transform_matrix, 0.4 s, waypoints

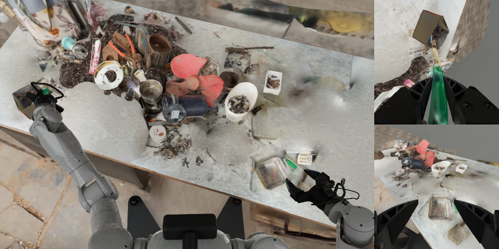R 256 -403 233, 74 34 -58, 41 -91 -2, 80. L 633 610 222, 79 41 -45, 8 66 74, 28. Camera 4 10 1219, 43 -1 -90, 0 -100 1
right matrix: 0.538 0.409 0.737 0.256 0.222 -0.912 0.344 -0.403 0.813 -0.022 -0.582 0.233; gripper: 0.080
left matrix: -0.608 0.080 0.790 0.633 0.624 0.664 0.413 0.610 -0.492 0.743 -0.453 0.222; gripper: 0.028

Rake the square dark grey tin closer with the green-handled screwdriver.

left matrix: -0.607 0.084 0.790 0.629 0.626 0.664 0.410 0.600 -0.490 0.743 -0.456 0.206; gripper: 0.000
